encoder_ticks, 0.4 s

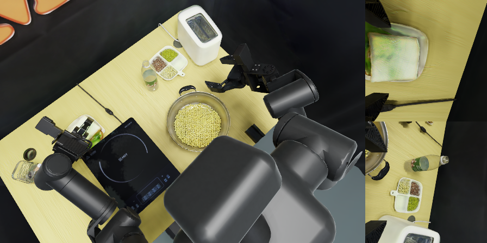R joints 26 -13 -32 -155 -3 70 43, 373 -335 235, 78 22 -58, 28 -96 1, 108. L joints -28 3 7 -87 51 80 42, 577 203 83, 51 -8 -85, 19 -96 21, 108. Camera 122 33 984, 22 -19 -96, -66 -75 0
2341,1904,1683,286,2014,2846,2539,108,1726,2082,2127,1053,2627,2953,2522,108

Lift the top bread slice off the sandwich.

2341,1904,1683,286,2014,2846,2539,108,1707,2092,2116,1090,2655,2941,2538,108
